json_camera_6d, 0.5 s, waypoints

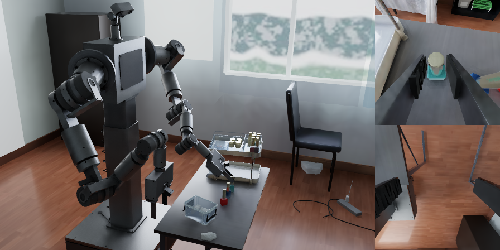R -110 325 1448, -4 94 33, -35 30 -89, 96. L 233 282 1944, 70 70 14, -15 34 -93, 25. Camera 1004, 0 -94 -34
{"right": {"position": [-0.110, 0.325, 1.448], "rotation": [0.937, 0.149, -0.315, -0.346, 0.302, -0.888], "gripper": 0.096}, "left": {"position": [0.233, 0.282, 1.944], "rotation": [0.698, -0.629, -0.341, -0.149, 0.339, -0.929], "gripper": 0.025}}

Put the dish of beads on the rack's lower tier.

{"right": {"position": [-0.110, 0.325, 1.448], "rotation": [0.937, 0.149, -0.314, -0.346, 0.302, -0.888], "gripper": 0.096}, "left": {"position": [0.221, 0.272, 1.942], "rotation": [0.698, -0.630, -0.341, -0.149, 0.338, -0.929], "gripper": 0.024}}
